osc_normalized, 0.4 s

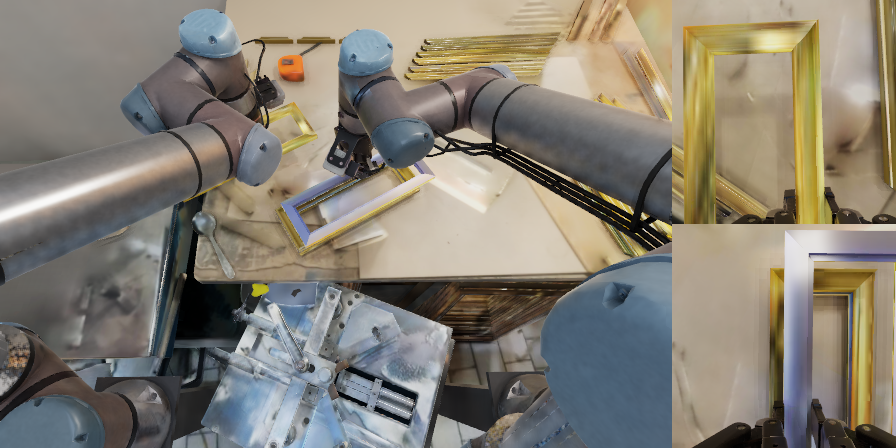R 493 -46 87, -1 1 -100, -87 -50 0, 24. L 518 171 100, 0 0 -100, -87 -50 0, 24. Camera 82 5 750, 39 -1 -92, -1 -100 1

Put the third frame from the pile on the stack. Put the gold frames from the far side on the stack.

[0.015, 0.039, -0.049, 0.000, 0.000, 0.000, 1.00, 0.001, 0.001, 0.003, 0.000, 0.000, 0.000, 1.00]
